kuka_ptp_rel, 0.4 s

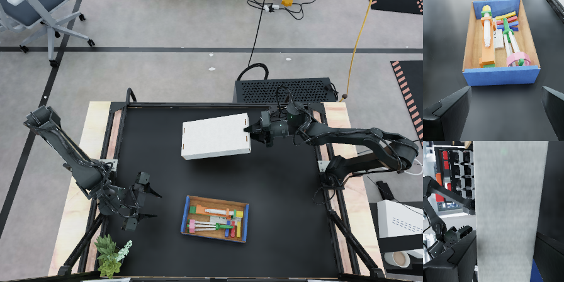R joints -36 74 28 27 -35 79, 132 -112 180, 0 97 -26, -1 -26 -97, 42. L joints -46 53 29 -19 -31 -22, -132 212 144, -11 -80 -59, -99 16 -4, 60. Camera -294 19 1025, 42 0 -91, 1 -100 0

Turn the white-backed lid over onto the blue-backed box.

R: GRIP(0.0)
L: PTP_REL {A1 -2.40, A2 2.00, A3 0.34, A4 1.12, A5 -2.50, A6 -3.11}
L: GRIP(60.0)
